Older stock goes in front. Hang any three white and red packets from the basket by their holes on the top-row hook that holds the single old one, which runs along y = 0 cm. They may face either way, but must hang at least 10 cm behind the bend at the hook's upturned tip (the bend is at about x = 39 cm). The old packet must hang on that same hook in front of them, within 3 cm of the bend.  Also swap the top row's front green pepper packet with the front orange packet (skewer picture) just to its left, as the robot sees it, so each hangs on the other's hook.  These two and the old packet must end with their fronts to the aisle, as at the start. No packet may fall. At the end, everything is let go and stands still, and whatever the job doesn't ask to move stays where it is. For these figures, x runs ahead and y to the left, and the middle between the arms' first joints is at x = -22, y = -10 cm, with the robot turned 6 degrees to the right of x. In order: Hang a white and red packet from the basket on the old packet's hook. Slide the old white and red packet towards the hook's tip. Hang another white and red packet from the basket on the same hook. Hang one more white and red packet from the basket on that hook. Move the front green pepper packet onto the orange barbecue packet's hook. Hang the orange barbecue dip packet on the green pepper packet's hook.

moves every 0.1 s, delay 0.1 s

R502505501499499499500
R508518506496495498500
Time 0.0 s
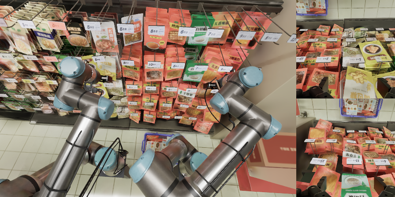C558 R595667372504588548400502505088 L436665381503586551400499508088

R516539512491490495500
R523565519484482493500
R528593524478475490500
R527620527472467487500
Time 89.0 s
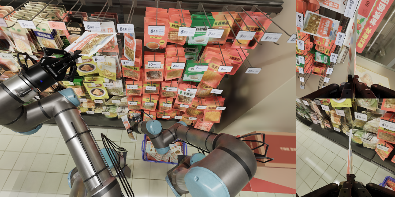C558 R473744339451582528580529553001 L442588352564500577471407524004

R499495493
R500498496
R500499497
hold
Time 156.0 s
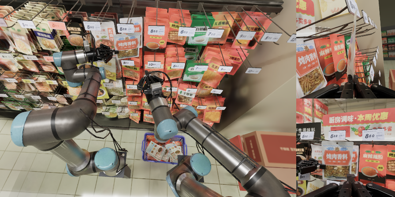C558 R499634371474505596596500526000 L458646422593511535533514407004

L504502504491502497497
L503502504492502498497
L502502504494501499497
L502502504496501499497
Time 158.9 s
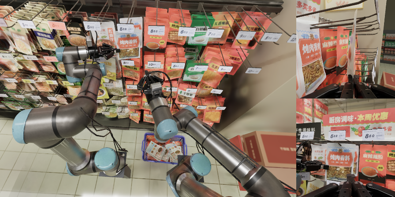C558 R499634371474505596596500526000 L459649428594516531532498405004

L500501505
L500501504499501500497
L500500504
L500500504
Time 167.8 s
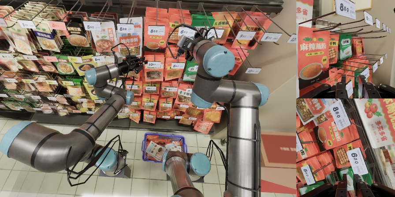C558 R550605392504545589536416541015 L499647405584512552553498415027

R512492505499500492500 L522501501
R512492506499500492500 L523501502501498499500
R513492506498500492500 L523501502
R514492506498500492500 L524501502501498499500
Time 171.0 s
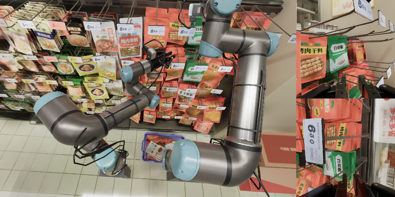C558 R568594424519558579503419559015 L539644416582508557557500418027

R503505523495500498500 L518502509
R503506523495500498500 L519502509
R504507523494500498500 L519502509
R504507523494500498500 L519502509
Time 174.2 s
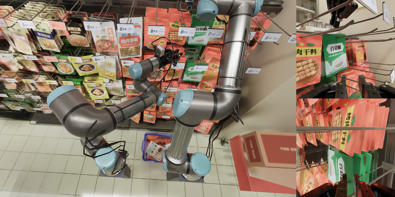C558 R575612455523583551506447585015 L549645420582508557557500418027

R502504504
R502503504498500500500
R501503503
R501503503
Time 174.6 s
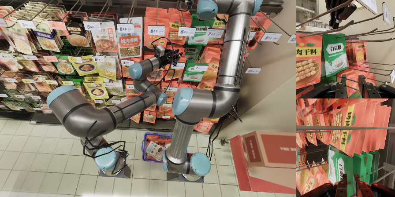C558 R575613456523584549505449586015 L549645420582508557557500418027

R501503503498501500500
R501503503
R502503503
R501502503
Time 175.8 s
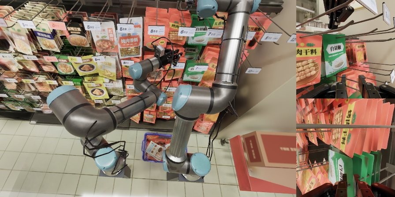C558 R576615458523586546506451587015 L549645420582508557557500418027

hold
R500505504499501500500
R501509508
R501513511
R500516512498500501500
R500518512
R500517510
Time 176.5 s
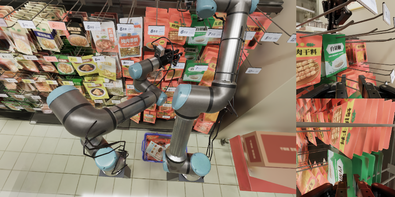C558 R576618461523586545507453588015 L549645420582508557557500418027

R500518508498500500500
R500519505
R500513503498500500495
R500507501499500500495
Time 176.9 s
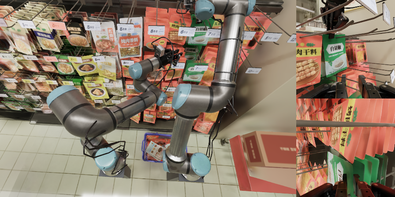C558 R576623463523587543507454589015 L549645420582508557557500418027

R499502493498501500495
R498499487497502500490
R498499485497502500500
R498497480496502500500
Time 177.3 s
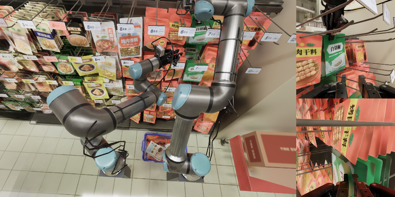C558 R576624461523588542507456589011 L549645420582508557557500418026

R498496478496502500500
R498496480497502501504
R499497478496502501500
R499496477496503501500
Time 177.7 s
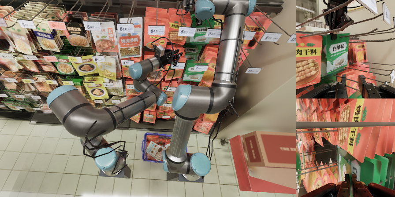C558 R576624457523589539509458590006 L549645420582508557557500418026

R499497478496503501500
R499496477495502500500
R499495476495502500500
R498495475495501500500
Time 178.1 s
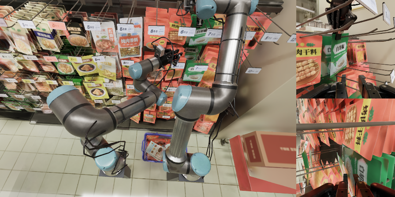C558 R576623452523591534511462592013 L549645420582508557557500418026

R498495477495501500500
R498495476495500501500
R498495476494500501500
R498495476494499501500
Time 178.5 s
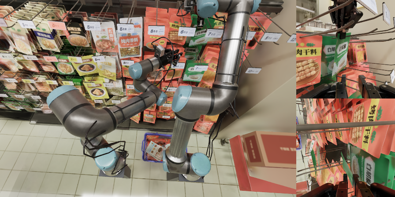C558 R575623446523593530512467594013 L549645420582508557557500418026

R499495476494498501500
R499497476494498501500
R499498478494498501500
R499498483496498500508
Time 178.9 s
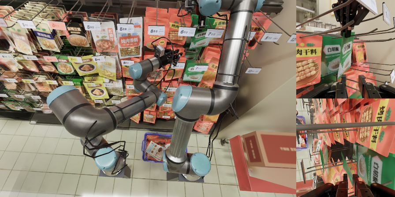C558 R575622441522594525511472595013 L549645420582508557557500418026

R499497487497499500508
R499497492499499500508
R500498495499500500508
R500498497500500500505
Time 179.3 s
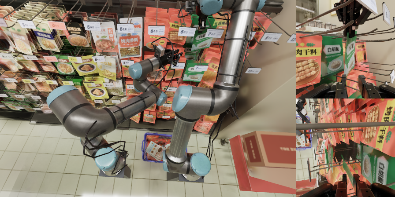C558 R575622438522595523510474596021 L549645420582508557557500418026

R500498498
R500498499
hold
hold
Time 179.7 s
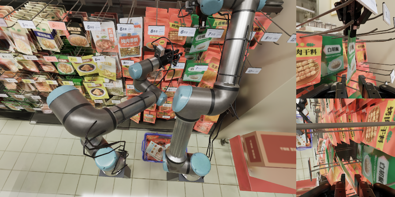C558 R575621438522595523510474596021 L549645420582508557557500418026

hold
hold
hold
R500494500502500500500
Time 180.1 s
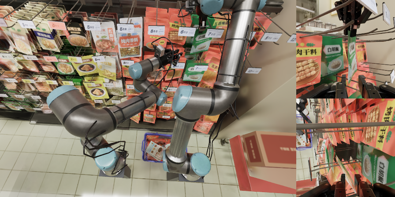C558 R575621438522595523510474596021 L549645420582508557557500418026

R500489499504500500500
R499483499506500500500
R499480499507500499500
R496484505507499502494
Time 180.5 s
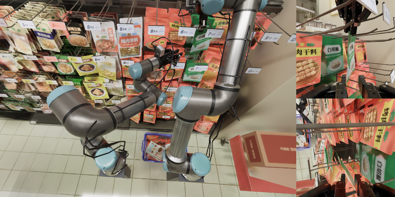C558 R575618437522594527510471595021 L549645420582508557557500418026

R493488510507499505494
R490492515507498507494
R488493518507498509490
R488495518506498508500
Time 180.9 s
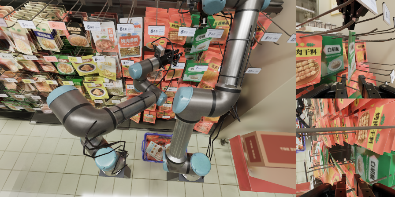C558 R573615440518593532510465593015 L549645420582508557557500418026

R488498520505498509500
R488501521505498509500
R487502522505498510500
R487503523505498510500
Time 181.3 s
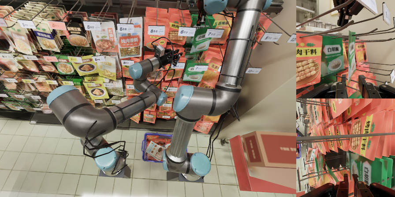C558 R570614444510592537512462592011 L549645420582508557557500418026

R486503523504497510500
R488504521504498509500
R488503521504498509500
R488503521504498509500
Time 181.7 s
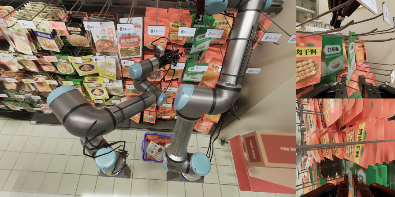C558 R567614449502591541513459590011 L549645420582508557557500418026

R488504521504498510500
R488504521504498509500
R488504520504498509500
R489504519503498508500
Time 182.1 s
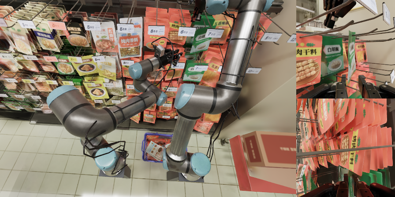C558 R564614454495589544515457589011 L549645420582508557557500418026

R491504517503498507500
R492504515502498507500
R493503514502498506500
R493504513502498506500
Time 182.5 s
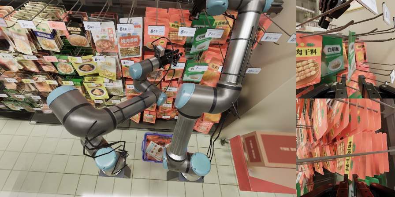C558 R562615457488588546516455588011 L549645420582508557557500418026

R494503512502499505500
R494503511502499504500
R495503510501499504500
R495503509501499504500
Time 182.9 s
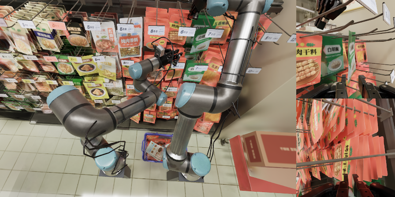C558 R560615459485587548517455588011 L549645420582508557557500418026

R496503509501499503500
R496503508501499503500
R496502508501499503500
R497503507
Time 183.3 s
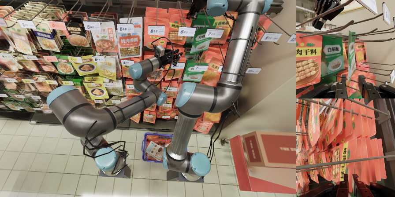C558 R559615461482585549517454587011 L549645420582508557557500418026

R497503507
R498503506501500502500
R498502505
R498502505501500502500
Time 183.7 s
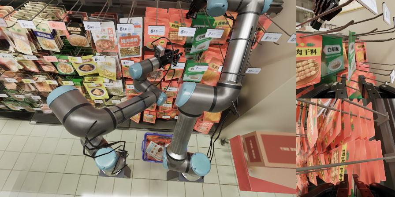C558 R559616463480585549518454587011 L549645420582508557557500418026

R498501504
R497501504501499502500
R497501504
R497502505501499502500
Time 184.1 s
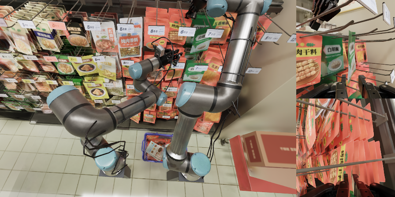C558 R558616464479584550518453587011 L549645420582508557557500418026

R498501504
R498502505501500502500
R498501504
R499501503
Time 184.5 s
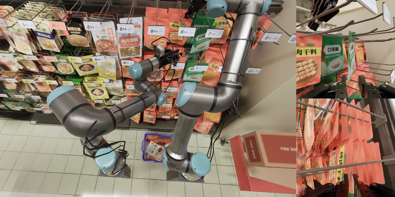C558 R557616465477583550519453586011 L549645420582508557557500418026

R499501502
hold
hold
hold
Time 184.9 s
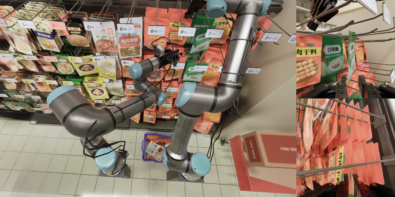C558 R557616465477583551519453586011 L549645420582508557557500418026

L504501504
L509501507
L514502511
L517502513
L518502514
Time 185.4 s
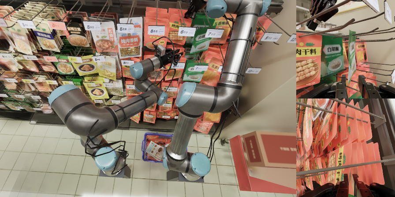C558 R557616465477583551519453586011 L551645422582509557557500418026

L519502515
L519502515
L520502515
L520502515
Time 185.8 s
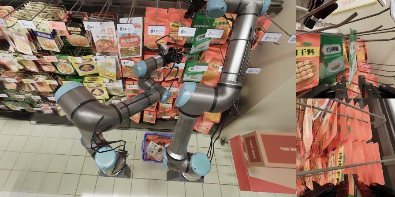C558 R557616465477583551519453586011 L555646426582508557557500418026

L520502515
L520502515500501500500
L520502515
L520503515
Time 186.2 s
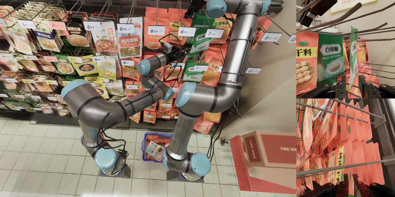C558 R557616465477583551519453586011 L560646430582509557557500418026

L520503514
L517502512
L517502511
L518501511
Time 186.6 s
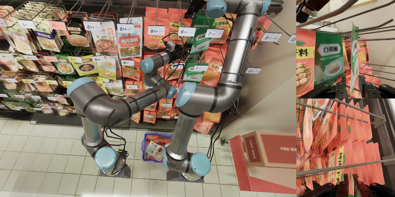C558 R557616465477583551519453586011 L565647433582509556556500417026

L517501510
L518501510
L519501510
L517501509
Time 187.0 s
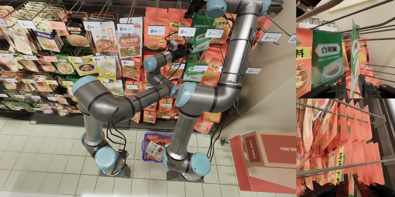C558 R557616465477583551519453586011 L569647435582509556556500417026

L515500504500500500488
L512500499500500500488
L508500497500500500474
L505500497500500500474
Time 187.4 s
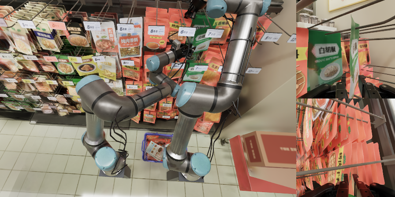C558 R557616465477583551519453586011 L572647436582509556556500417019

L503500498500500500481
L502500499500500500486
L501500499500500500495
hold
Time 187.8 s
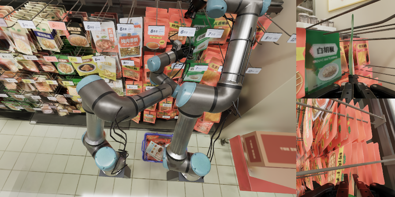C558 R557616465477583551519453586011 L573647436582509556556500417002

hold
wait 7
L501498496494505498499
L502497492488509495499
L502495488482513493499
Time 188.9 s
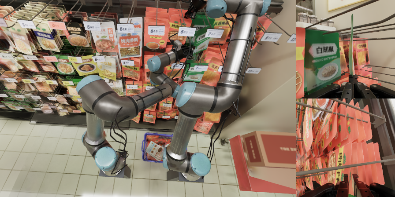C558 R557616465477583551519453586011 L573648435583509554555498416001

L502494486478515491499
L503492483477514490500
L503492480477513490500
L503494482480510491500
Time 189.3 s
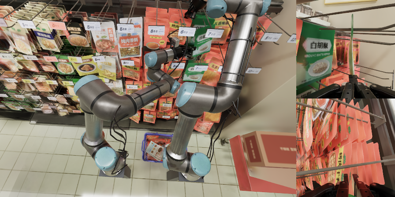C558 R557616465477583551519453586011 L574646431590511542544479413001

L502495481484508493500
L501495480487506495500
L500494479489506496500
L499494481492505497500
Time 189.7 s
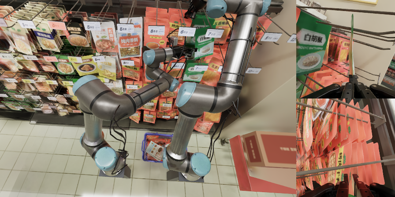C558 R557616465477583551519453586011 L574645426593511534536464414001

L499495480493505497500
L498495480494505498500
L498495478495505498500
L498495480496504498500
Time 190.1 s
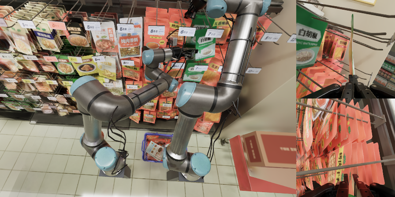C558 R557616465477583551519453586011 L574644422595511530532459415001

L498495479496504499500
L498495478497503499500
L498495479497503499500
L498496478497503499500
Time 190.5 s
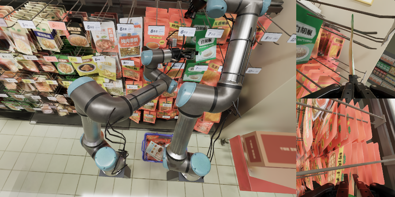C558 R557616465477583551519453586011 L573643417596511527529456415001

L498495477497503499500
L498495478497503499500
L499494479497503499500
L499493480497503498500
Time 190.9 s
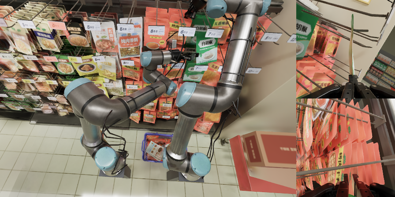C558 R557616465477583551519453586011 L573642412596511524527454416001

L499493482496502498500
L500494486497501499500
L500493487497501499500
L500493488
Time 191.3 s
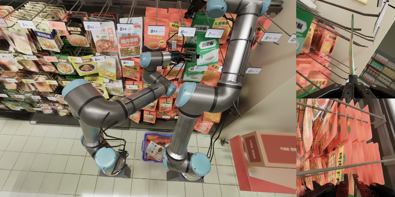C558 R557616465477583551519453586011 L573641407597511522524451417001

L500494489497501499500
L500494489
L500495490
L500495490498501499500
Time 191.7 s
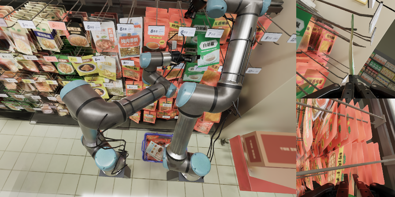C558 R557616465477583551519453586011 L573639405597511521523449417001

L500496491
L499496492
L499496493
L499497493499500500500
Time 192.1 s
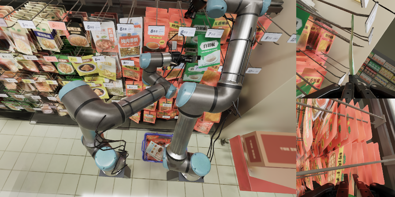C558 R557616465477583551519453586011 L573639403597510520523448418001

L500497494
L500497494
L500498495
L500498496
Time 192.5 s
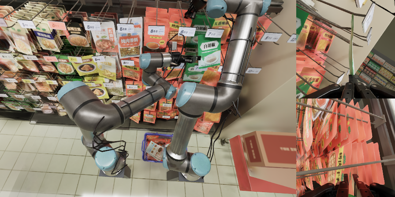C558 R557616465477583551519453586011 L573638401597511520523447418001

L500498496
L500498496
L500499496
L500499496
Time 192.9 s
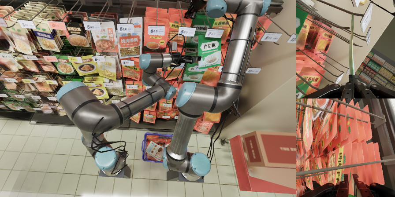C558 R557616465477583551519453586011 L573638401597511520523447418001

L500499495
L500499495
L500498495
L500498496
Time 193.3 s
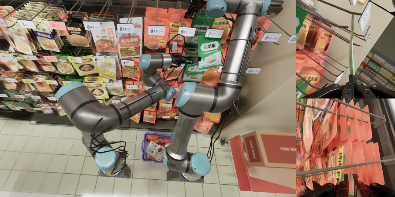C558 R557616465477583551519453586011 L573638399597511520523447418001

L500498496
L500499497
L500499498
hold
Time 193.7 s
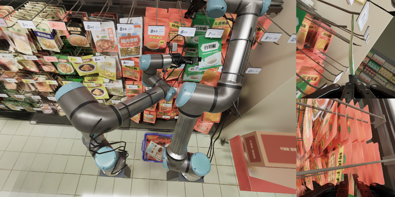C558 R557616465477583551519453586011 L573638399597511520523447418001

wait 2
R501505502 L500502497
R501511504499500500500 L499506494
R502515506 L499510491
R502515506499500501500 L499509486
R501514505 L498508482
